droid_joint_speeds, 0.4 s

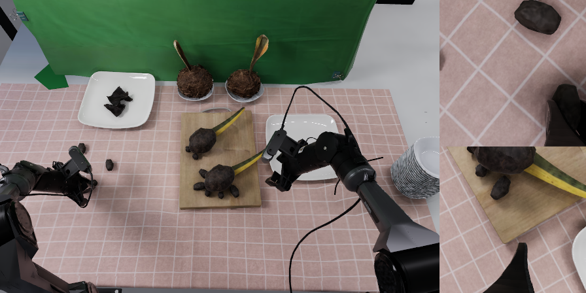R joints 11 89 -65 24 55 -62, 323 -155 134, 19 37 -91, 89 -46 0, 70. L joints 28 102 -50 -37 41 106, 316 375 17, 30 -27 -92, -75 -66 -5, 17. Camera -28 0 863, 50 -1 -87, 2 -100 2

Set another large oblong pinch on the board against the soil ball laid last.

[0.00, 0.00, 0.00, 0.00, 0.00, 0.00, 0.30, -0.12, -0.12, -0.18, 0.16, 0.25, -0.21, 0.97]
